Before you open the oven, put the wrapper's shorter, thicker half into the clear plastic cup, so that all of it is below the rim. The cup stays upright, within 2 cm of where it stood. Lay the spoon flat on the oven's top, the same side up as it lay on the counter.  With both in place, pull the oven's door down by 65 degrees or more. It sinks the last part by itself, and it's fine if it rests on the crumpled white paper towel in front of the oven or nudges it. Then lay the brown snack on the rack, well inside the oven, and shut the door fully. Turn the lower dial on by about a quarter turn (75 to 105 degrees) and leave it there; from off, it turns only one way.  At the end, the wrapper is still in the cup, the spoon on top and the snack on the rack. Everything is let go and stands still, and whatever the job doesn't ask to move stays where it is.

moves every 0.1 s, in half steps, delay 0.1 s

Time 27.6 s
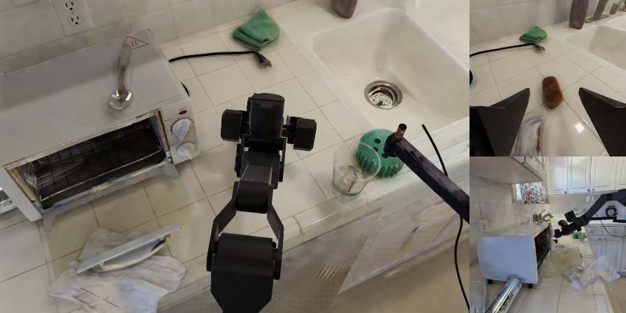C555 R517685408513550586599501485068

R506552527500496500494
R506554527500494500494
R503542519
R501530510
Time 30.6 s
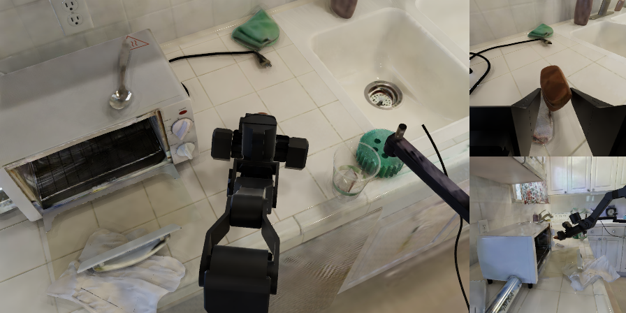C555 R511685395507548588599506489037

R443468389504496513500
R435466392506496515500
R421470400508494515500
R412478407510492514500
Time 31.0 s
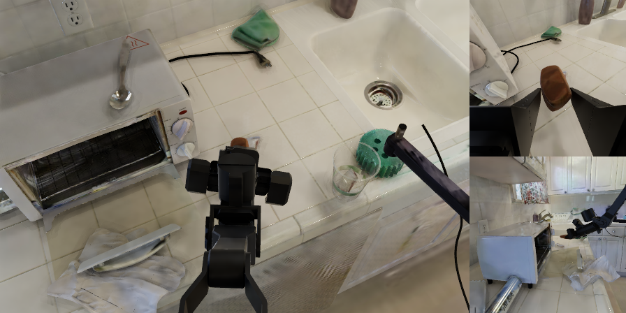C555 R498678373501545589598515492037

R400484423512486512500
R390486436513482510500
R378484474512474504500
R374484508508468497500
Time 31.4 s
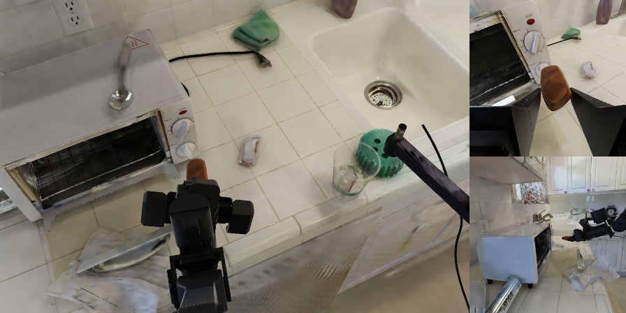C555 R478675358488537592597523503037

R373492514510464485500
R370502502513460478500
R390512478518464476500
R412516463519472479500
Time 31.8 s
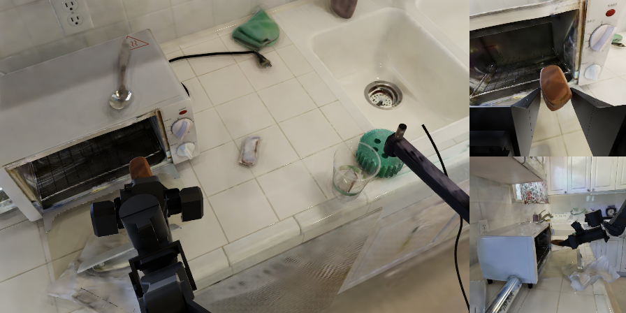C555 R453674359468533589595511530037

R444514466514482484500
R467508475510490489500
R489504490505496497500
R495502495
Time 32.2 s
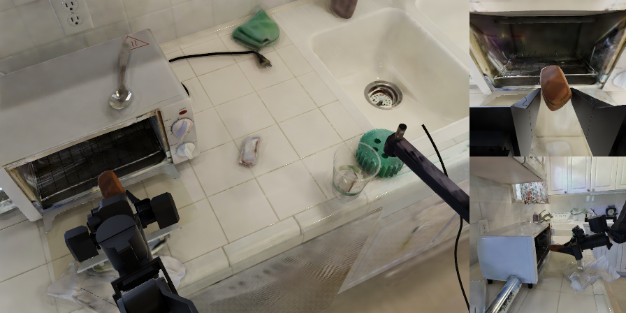C555 R442677353460528587591499542037

hold
hold
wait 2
R491500519
R482500538
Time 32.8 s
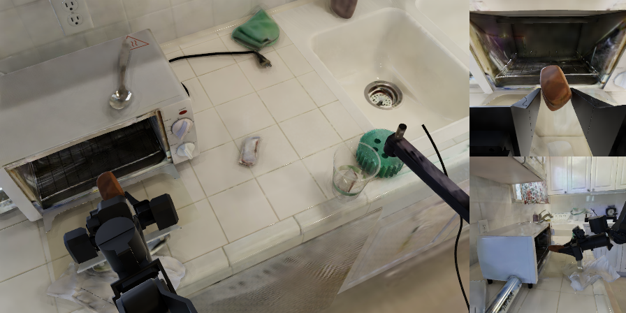C555 R442677353460528587591499542037

R471500561504500501500
R461500573
R458498583506500503500
R456496583506500503500
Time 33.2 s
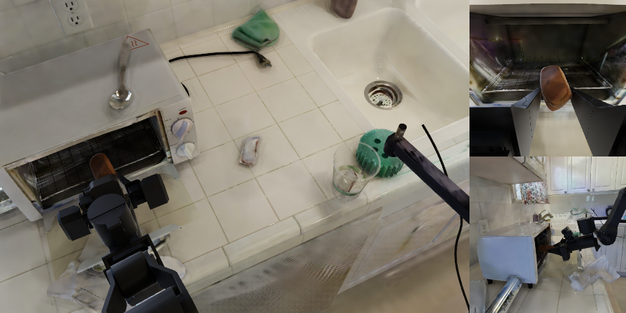C555 R436677365460526588591499542037

R459500575
R464502570504500501500
R474504551
R482502538
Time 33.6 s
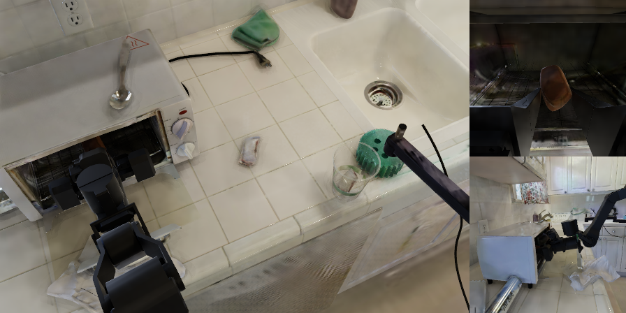C555 R428678380460523589591499542037

R489506523
R491506517
R497504510
R496502501
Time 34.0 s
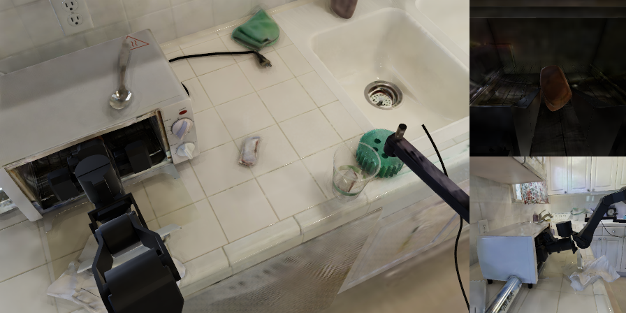C555 R426679385460523589591498542037

R498502500500498500517
R500502500500498500517
R500500500500500500511
hold
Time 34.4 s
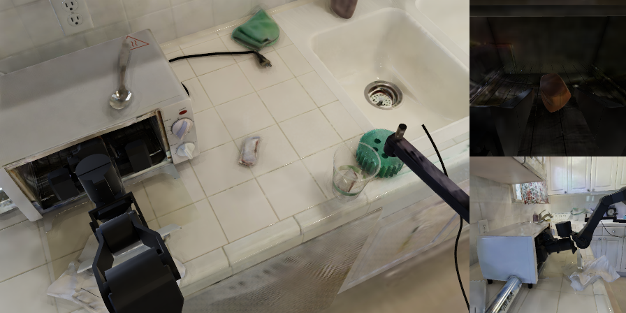C555 R426679385459523588591499542055

hold
hold
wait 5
R509500481
R517496464
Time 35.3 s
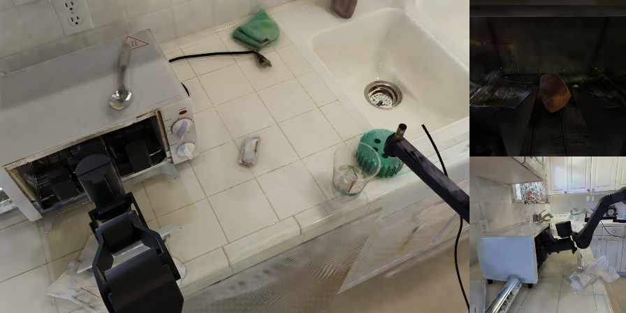C555 R426679384459523588591498542053

R528496443496500499500
R534490430
R546484418488500496500
R555478415485498494500
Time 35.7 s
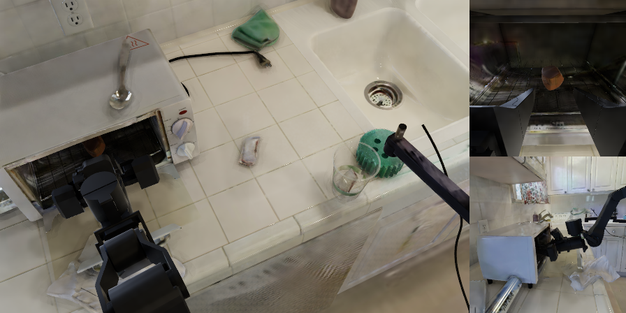C555 R432677372459525588591499542053

R574484418481496493495
R590492422480494495495
R598498423480496497492
R594504421480496497492
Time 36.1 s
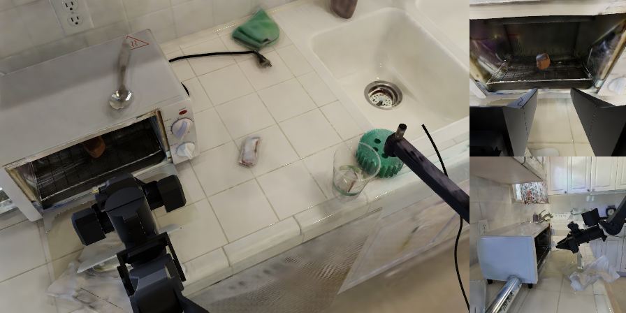C555 R448674356459537583590502544046

R594510421482498499495
R598516421482500501492
R593538429481504507492
R586556434482508512492
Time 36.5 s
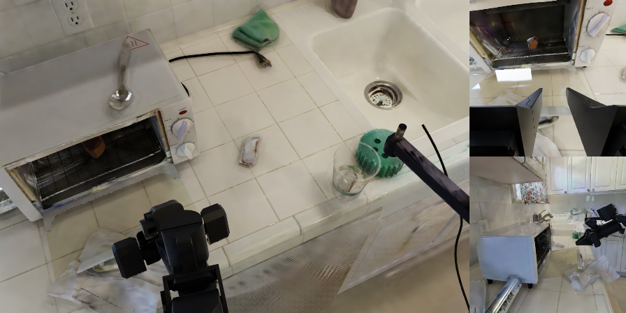C555 R467676340458547577590509543028

R565574467484516516492
R547582499483520518492
R523562522488516514495
R510544526490510511492
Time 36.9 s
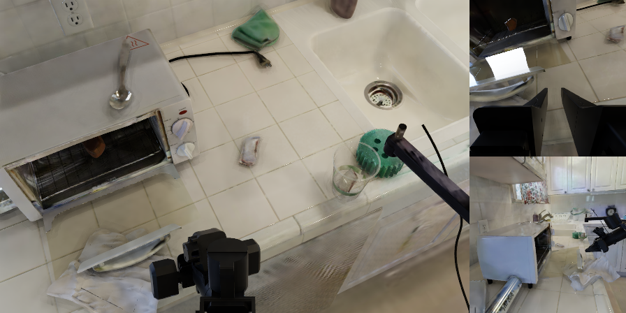C555 R479689335461552576592523531014

R495518532495504505495
R493504537498502502496
R489498533
R492498527
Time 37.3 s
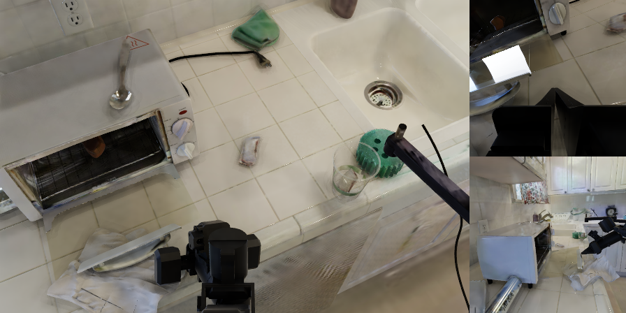C555 R479693342462553576592527528000

R496500514
R497500506
R497484504504502499506
R497466508508502497500
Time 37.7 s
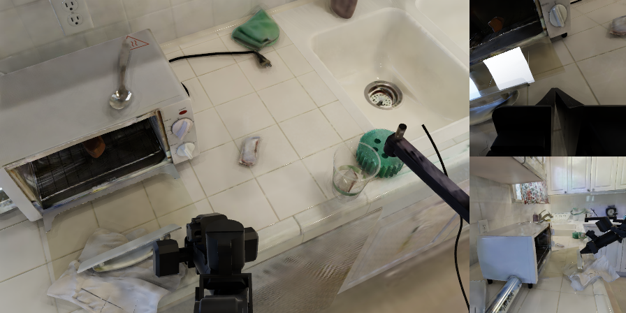C555 R478692344462553576592527528000

R491438519522504489500
R490420527531506484500
R482410538537502481500
R479408546539498483500
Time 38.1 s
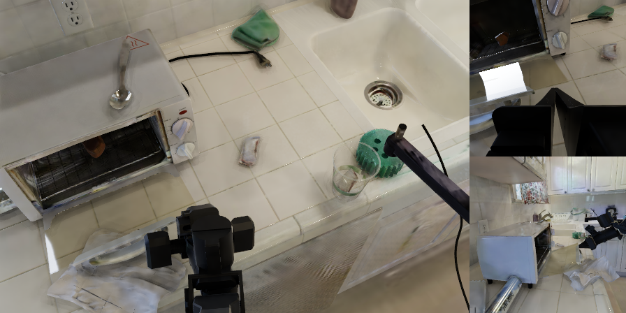C555 R477682348468545584595515528000

R474418551530494486500
R474424555520492487500
R471434562507490491500
R469442564499490496500
